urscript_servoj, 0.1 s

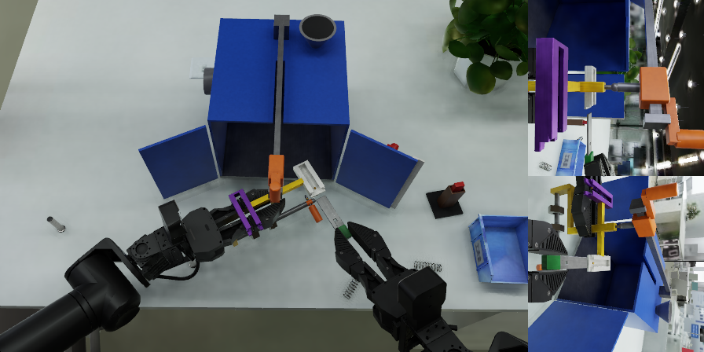R joints 22 -52 5 -152 -53 34 -25, 409 -121 179, 82 42 -38, 46 -89 1, 19. L joints -37 47 -68 -90 51 -22 -18, 489 -4 137, 47 -88 -2, -88 -47 0, 12. Camera 159 4 871, 46 2 -89, 1 -100 -1
servoj([0.3816, -0.9066, 0.0871, -2.6612, -0.9209, 0.5945, -0.4436]) # right
rq_move(211) # right
servoj([-0.6434, 0.8266, -1.1945, -1.5792, 0.8900, -0.3799, -0.3198]) # left
rq_move(226) # left

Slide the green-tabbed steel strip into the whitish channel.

servoj([0.3415, -0.8970, 0.1006, -2.6547, -0.9373, 0.6164, -0.4520]) # right
rq_move(255) # right
rq_move(255) # left
